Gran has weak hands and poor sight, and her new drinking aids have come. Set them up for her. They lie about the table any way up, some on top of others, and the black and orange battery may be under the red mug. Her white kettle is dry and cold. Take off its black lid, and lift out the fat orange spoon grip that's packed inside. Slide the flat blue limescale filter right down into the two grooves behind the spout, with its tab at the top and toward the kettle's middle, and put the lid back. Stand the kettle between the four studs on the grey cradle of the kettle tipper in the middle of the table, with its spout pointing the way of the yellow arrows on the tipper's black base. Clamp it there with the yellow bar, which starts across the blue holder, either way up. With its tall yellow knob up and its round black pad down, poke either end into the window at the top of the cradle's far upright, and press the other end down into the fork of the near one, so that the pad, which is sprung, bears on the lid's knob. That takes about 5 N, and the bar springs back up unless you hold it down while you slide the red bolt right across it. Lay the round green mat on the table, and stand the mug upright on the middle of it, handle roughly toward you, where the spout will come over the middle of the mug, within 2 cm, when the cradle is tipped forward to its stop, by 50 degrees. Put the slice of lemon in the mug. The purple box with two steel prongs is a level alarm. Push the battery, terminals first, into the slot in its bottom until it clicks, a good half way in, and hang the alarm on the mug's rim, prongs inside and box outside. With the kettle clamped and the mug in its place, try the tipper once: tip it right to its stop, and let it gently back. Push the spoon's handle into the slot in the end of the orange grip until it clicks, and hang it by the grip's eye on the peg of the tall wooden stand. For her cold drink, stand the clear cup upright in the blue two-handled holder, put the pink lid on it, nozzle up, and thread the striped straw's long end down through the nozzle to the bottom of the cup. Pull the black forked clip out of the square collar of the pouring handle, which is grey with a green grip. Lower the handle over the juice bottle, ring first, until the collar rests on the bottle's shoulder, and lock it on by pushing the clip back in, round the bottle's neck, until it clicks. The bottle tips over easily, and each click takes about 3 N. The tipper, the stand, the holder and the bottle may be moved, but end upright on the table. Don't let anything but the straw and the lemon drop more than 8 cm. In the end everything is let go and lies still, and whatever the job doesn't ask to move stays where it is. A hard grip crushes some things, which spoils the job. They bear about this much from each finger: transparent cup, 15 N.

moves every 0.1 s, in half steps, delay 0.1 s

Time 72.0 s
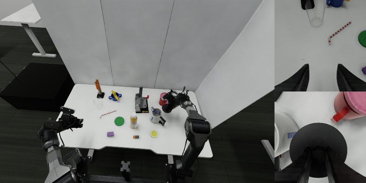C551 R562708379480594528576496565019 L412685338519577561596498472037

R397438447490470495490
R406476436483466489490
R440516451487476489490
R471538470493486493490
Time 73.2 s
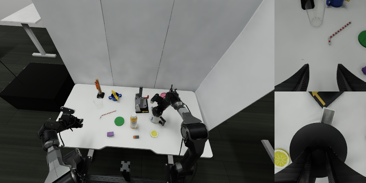C551 R542703368479596516561500579019 L412685338519577561596498472037

hold
hold
R500516500
R500532502
R500534502
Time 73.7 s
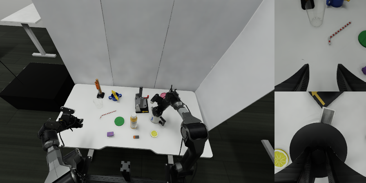C551 R542705369479596517560499580019 L412685338519577561596498472037

R500530502
R500514502
R500506500
hold
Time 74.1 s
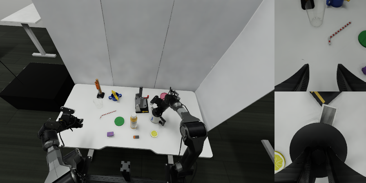C551 R543709369480596517560499580019 L412685338519577561596498472037

hold
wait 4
R500502500498502500516
R500502500498502500516
R500502500498502500511
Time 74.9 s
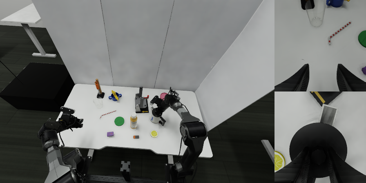C551 R542709369480597516560499580028 L412685338519577561596498472037

R500498500
hold
hold
hold
hold
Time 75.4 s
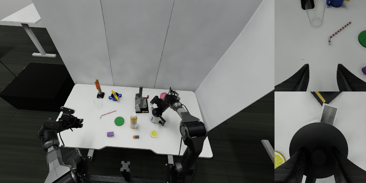C551 R542710369480597516560499580033 L412685338519577561596498472037

hold
hold
R504474496
R509450491
R485422485507500511500
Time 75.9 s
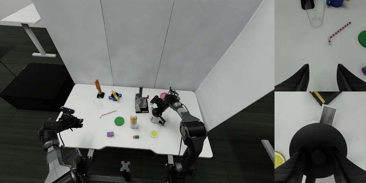C551 R542708369479597516560500580033 L412685338519577561596498472037

R460404483516502523500
R410420484528510544500
R372444485535518559500
R376474485538536563500
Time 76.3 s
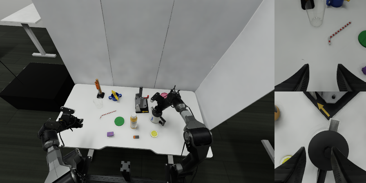C551 R535696366466591525564502577033 L412685338519577561596498472037

R402486486537552561500
R468504481532570545500
R520518474527582534500
R575538461517586515500
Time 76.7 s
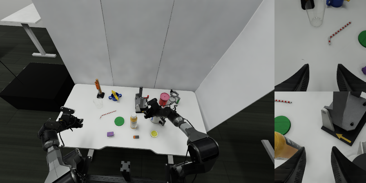C551 R520696362453571552582513556033 L412685338519577561596498472037

R608554450510584501500
R625560439501576490500
R631562432496568482500
R631560432494558478500
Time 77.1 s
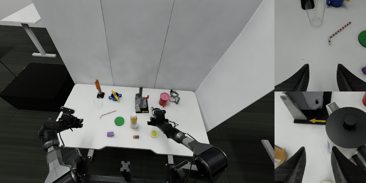C551 R536705352481568571598512515033 L412685338519577561596498472037

R625558435494550474500
R586548468496532482500
R550538500501518490500
R521522510502506496500
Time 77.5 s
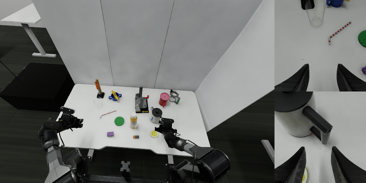C551 R553715344506571570599502489033 L412685338519577561596498472037

R511512507
R508506501
R508504499
R510502497
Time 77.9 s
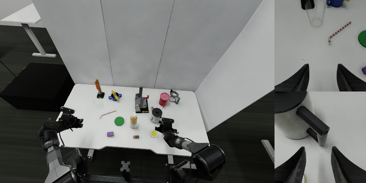C551 R554717345507571570599502488033 L412685338519577561596498472037

R510502497
R508502497
R506502497
R502502500
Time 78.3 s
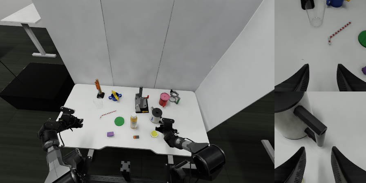C551 R555717345508571570599501488033 L412685338519577561596498472037

hold
hold
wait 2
R501506508
R501514516
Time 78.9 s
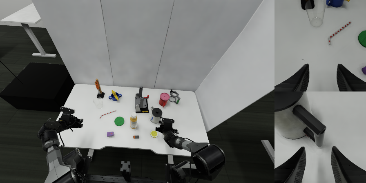C551 R555717345508571570599500488033 L412685338519577561596498472037

R502522528
R501526538504500500500
R502524544
R500520546506500501500
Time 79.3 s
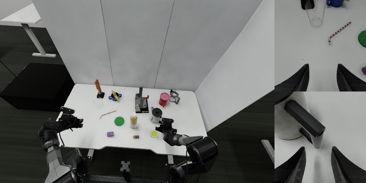C551 R556722348509572569599499488033 L412685338519577561596498472037

R499514538506498501500
R499508530
R498502520
R497496516
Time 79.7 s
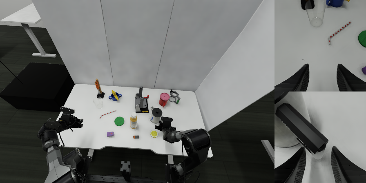C551 R556726352508571570599499489033 L412685338519577561596498472037

R499494512
R499492510
R499492510
R499492510
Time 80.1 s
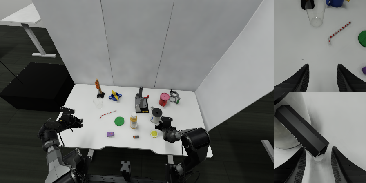C551 R556726353508571570599499489033 L412685338519577561596498472037

R499494508502502502467
R500496504502502502467
R500498502500502500482
R500498500500502500485
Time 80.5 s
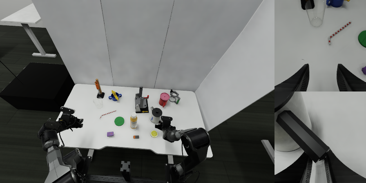C551 R556726354508570571599500489016 L412685338519577561596498472037

R500498500500500500485
R498498500500500500485
R498500500
hold
